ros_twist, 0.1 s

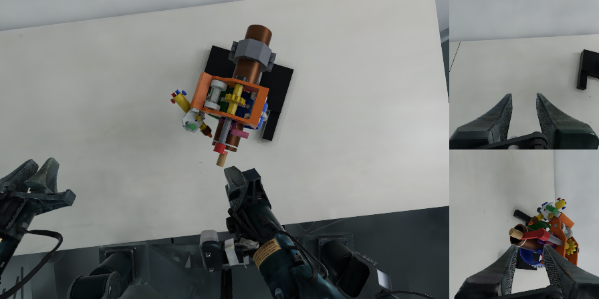R 247 -23 286, 61 35 -71, 76 0 65, 37. L 291 316 292, 74 3 -67, 4 -100 -1, 34. Camera 296 -17 696, 2 1 -100, -5 -100 -1

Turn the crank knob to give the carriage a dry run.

right_twist: {linear: {x: -0.005, y: 0.014, z: -0.017}, angular: {x: -0.44, y: -0.34, z: 0.49}}
right_gripper: {position: 0.036}
left_twist: {linear: {x: 0.000, y: 0.000, z: 0.000}, angular: {x: 0.00, y: 0.00, z: 0.00}}
left_gripper: {position: 0.034}
